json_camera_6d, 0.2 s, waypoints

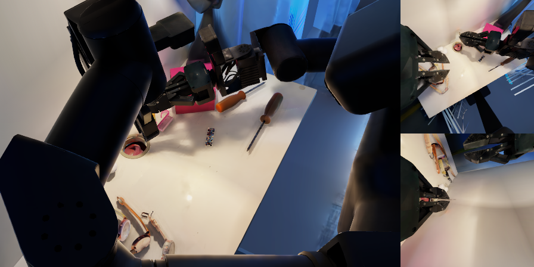R -128 -65 973, -93 36 -1, -28 -72 64, 6. L -100 -6 817, 13 56 82, 53 65 -53, 21. Camera 818, -1 -65 -76
{"right": {"position": [-0.128, -0.065, 0.973], "rotation": [-0.222, -0.596, -0.772, -0.280, -0.719, 0.636], "gripper": 0.006}, "left": {"position": [-0.100, -0.006, 0.817], "rotation": [0.835, -0.504, 0.218, 0.535, 0.654, -0.535], "gripper": 0.021}}

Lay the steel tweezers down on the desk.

{"right": {"position": [-0.104, -0.091, 0.969], "rotation": [-0.206, -0.590, -0.781, -0.305, -0.720, 0.624], "gripper": 0.004}, "left": {"position": [-0.095, -0.021, 0.830], "rotation": [0.807, -0.575, 0.135, 0.551, 0.652, -0.520], "gripper": 0.021}}
